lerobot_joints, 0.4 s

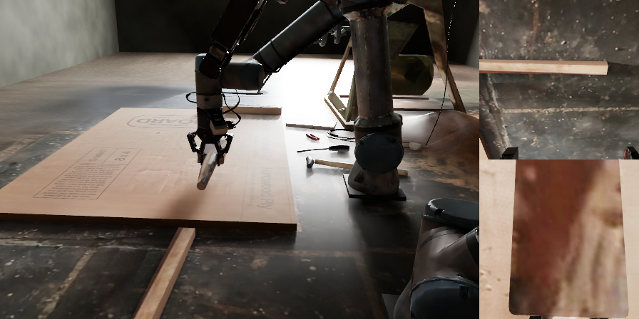R joints 79 -79 119 -129 -90 -101, 498 -272 96, -1 0 -100, -100 0 1, 44. L joints 71 -127 111 -103 -82 -16, 374 357 463, 51 -3 -86, 1 100 -2, 88. Camera 276 890 536, 11 -93 -34, -99 -12 1
{"right_j1.pos": 78.6, "right_j2.pos": -79.0, "right_j3.pos": 118.6, "right_j4.pos": -129.2, "right_j5.pos": -90.2, "right_j6.pos": -101.2, "right_grip.pos": 51, "left_j1.pos": 71.3, "left_j2.pos": -127.0, "left_j3.pos": 110.9, "left_j4.pos": -103.0, "left_j5.pos": -82.0, "left_j6.pos": -15.8, "left_grip.pos": 100}

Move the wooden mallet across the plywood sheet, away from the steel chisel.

{"right_j1.pos": 81.4, "right_j2.pos": -73.3, "right_j3.pos": 122.1, "right_j4.pos": -138.6, "right_j5.pos": -90.5, "right_j6.pos": -106.2, "right_grip.pos": 5, "left_j1.pos": 71.3, "left_j2.pos": -127.0, "left_j3.pos": 110.9, "left_j4.pos": -103.0, "left_j5.pos": -82.0, "left_j6.pos": -15.8, "left_grip.pos": 100}
